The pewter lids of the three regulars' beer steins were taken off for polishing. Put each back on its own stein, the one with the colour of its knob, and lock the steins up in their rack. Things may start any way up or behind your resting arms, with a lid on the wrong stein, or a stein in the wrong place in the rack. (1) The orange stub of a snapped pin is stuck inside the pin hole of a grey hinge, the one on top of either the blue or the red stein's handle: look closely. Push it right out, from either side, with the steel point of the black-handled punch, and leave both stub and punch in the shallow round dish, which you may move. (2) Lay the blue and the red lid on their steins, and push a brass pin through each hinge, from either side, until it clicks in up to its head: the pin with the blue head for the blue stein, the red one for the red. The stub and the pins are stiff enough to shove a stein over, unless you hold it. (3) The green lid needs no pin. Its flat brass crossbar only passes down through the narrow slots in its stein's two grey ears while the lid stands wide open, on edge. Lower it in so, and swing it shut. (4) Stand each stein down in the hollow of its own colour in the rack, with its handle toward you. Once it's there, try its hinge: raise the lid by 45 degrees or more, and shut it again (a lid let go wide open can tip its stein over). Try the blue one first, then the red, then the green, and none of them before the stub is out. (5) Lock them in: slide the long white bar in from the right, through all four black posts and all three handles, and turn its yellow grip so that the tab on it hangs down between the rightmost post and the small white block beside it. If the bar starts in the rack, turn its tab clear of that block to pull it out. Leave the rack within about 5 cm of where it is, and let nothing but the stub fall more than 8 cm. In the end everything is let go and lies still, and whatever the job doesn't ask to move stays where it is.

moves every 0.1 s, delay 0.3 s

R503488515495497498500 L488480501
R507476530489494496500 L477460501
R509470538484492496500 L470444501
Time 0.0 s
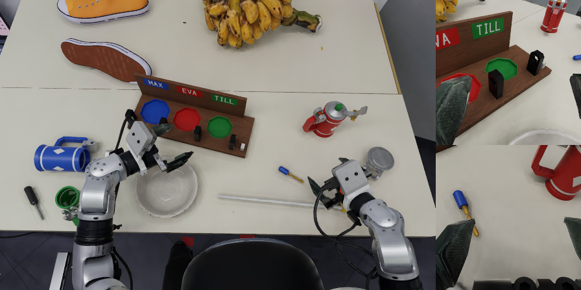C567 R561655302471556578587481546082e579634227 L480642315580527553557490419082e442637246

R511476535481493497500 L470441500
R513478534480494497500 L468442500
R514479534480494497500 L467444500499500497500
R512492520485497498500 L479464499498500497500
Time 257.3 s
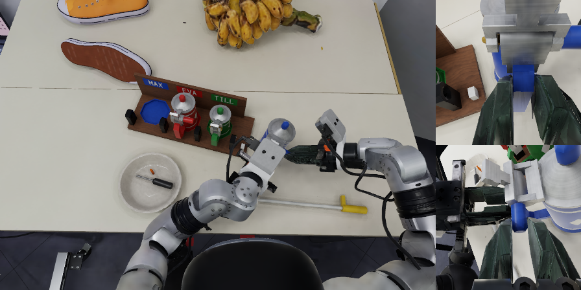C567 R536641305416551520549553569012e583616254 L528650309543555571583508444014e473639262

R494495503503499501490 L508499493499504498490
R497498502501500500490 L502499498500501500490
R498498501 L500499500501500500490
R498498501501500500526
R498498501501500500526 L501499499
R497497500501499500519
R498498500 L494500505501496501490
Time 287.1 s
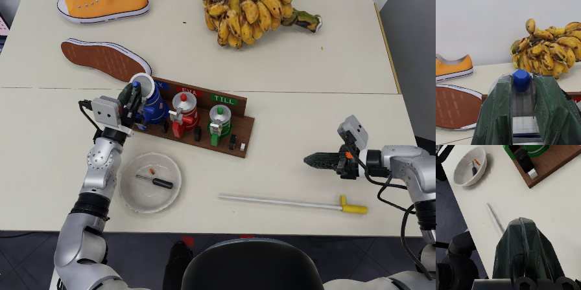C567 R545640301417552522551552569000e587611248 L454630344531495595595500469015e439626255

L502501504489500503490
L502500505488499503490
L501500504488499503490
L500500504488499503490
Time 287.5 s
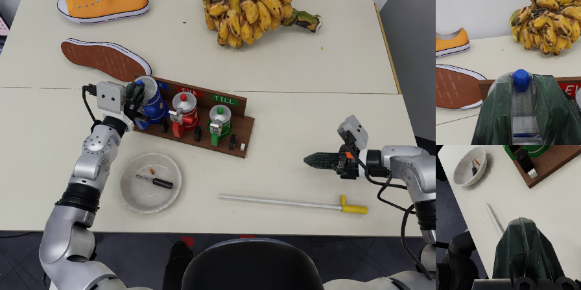C567 R545640301417552522551552569000e587611248 L455633346531516594595500469015e437620257

L500500505487499503490
L500500504488499503490
L500498502494499500490
L500498501
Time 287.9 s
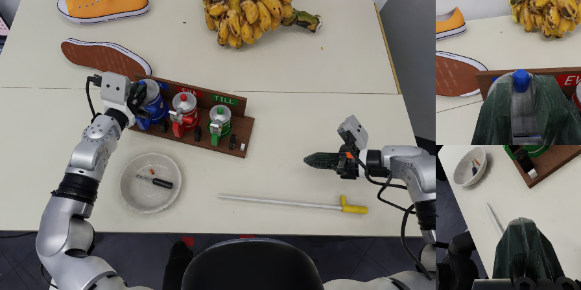C567 R545640301417552522551552569000e587611248 L456634347529531590595500469015e438616259

L500497501500500498530
L500497501500500498530
L501494502502500498523
L501491503503500498505
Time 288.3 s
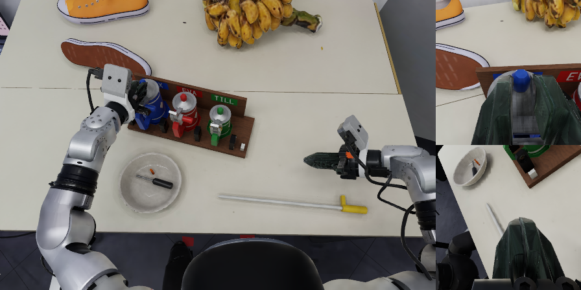C567 R545640301417552522551552569000e587611248 L456636348528540587595500470021e439614262

L500492502
L500495501
L501496501
L500498500
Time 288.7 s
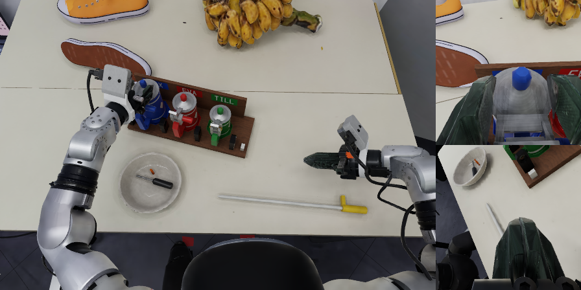C567 R545640301417552522551552569000e587611248 L456635348528540587595499470044e439614262

L500499500
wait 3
R501506494506500496532 L497494488
R501511488512501491532 L493489477499500501500
R500513482516497488522 L507482476492500502500
R499508483519492489500 L525477482486500503500
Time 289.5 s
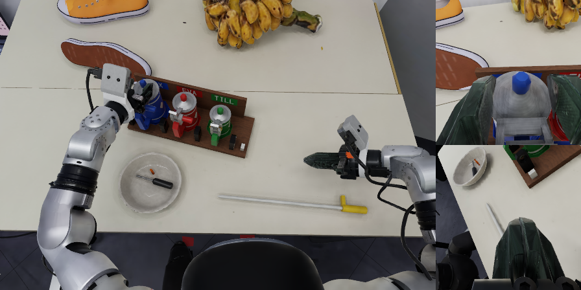C567 R546642301419553523553550569010e587611246 L455634347528538588595499470044e438613261

R505510483516487489500 L533485486481500505500
R510514482513484488500 L531497486478498506500
R511515482509482488500 L531513486477498507500
R511517482507482488500 L527522486476497507500
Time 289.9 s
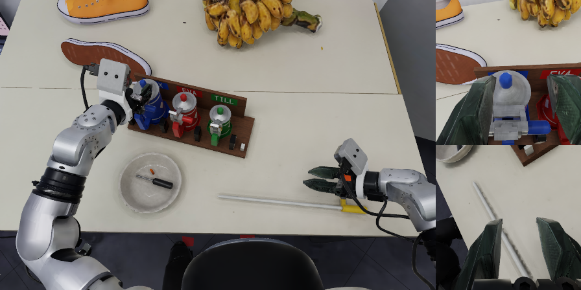C567 R549649292425560528554532578031e589610237 L461624341526548584595500470044e438607261

R507511489504488492500 L515520490483498505500
R506509491502491493500 L511520492487498504500
R503507493501492495500 L509521494490498504500
R503507493501492495500 L514519494490499504500
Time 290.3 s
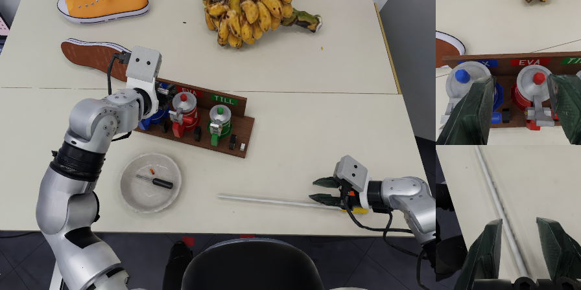C567 R552654287429567520541517590031e589609234 L473627338523568570596499470044e445603268

R503507494501493496500 L510515496492499504500
R502506495501495497500 L508513496493499503500
R502504496501496497500 L506511496494499502500
R501505495502492495500 L503507497496500501500
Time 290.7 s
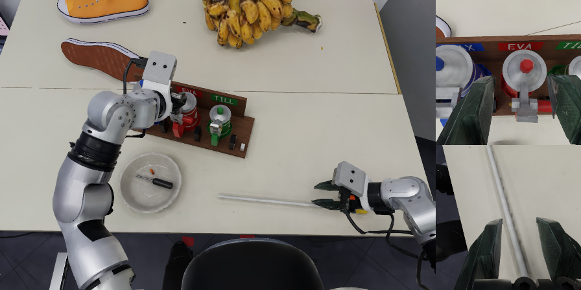C567 R553656285431571515534513593031e589609234 L476632337519575563596499472044e449603271

R501507494503488493500 L501504498e505505503
R501507494503489494500 L501502499e504505502
R501508493503488493500
R501508493503486492500 L497501500
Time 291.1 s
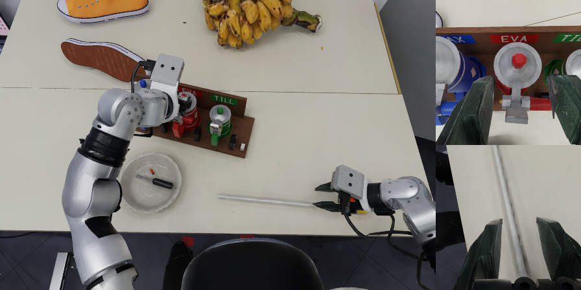C567 R554657284433573513528509595031e589609235 L478635336518578560596499473044e452603273

R501507494502488493500 L499502500
R500504495501493496500 L499502500
R500503496499497499500 L499502500
R499501497
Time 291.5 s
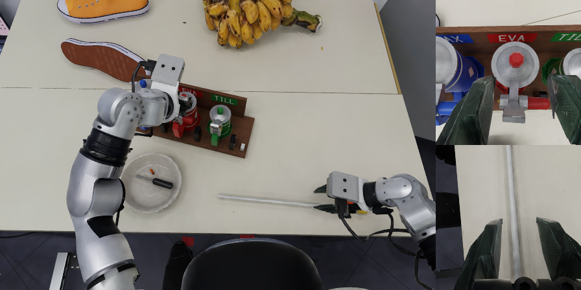C567 R554659283439579507513502599031e589609236 L478635336519578559596498472044e452604273

R499501498
R499502498
R500501498
hold
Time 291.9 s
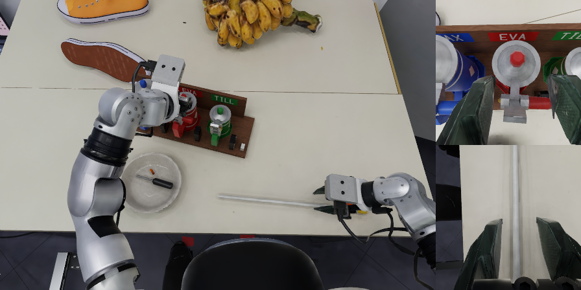C567 R554659282439579505510502599031e589609236 L478635336518579559596499473044e453604273

hold
hold
hold
R494507502501501500500 L501505506500503500500
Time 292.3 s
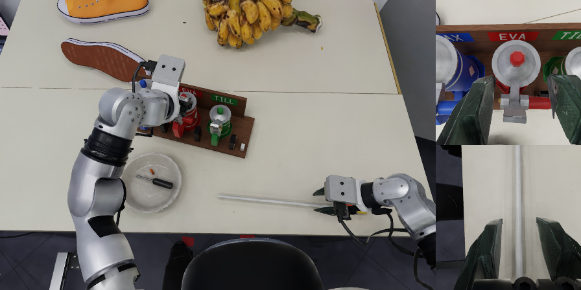C567 R554660282439579504510502599031e589610236 L478635336518579559596499473044e453604273

R490513502500502500500 L502510511500506500500
R490514501 L500510513501506501500
R491513500 L499509511501503501500
R492511500 L500508508
R492510500500500499500 L501507507
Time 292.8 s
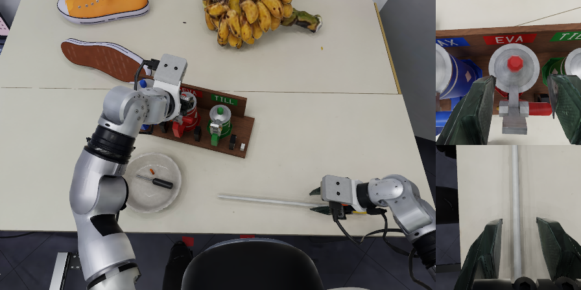C567 R552662283439579506512502599031e589612237 L479638338521579558595499467044e454603274

R494508500 L500505506
R494507500 L500503504
R494507500 L500500502
R493507500
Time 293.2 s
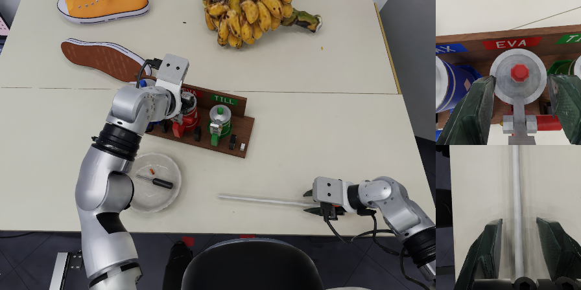C567 R550666283440579506512502599031e588614238 L479640340521579557594499467044e456603275

R493506500
R495504500 L500499501500501500460
R497502499 L500499501500501500460
R498500500 L499499501500500500471
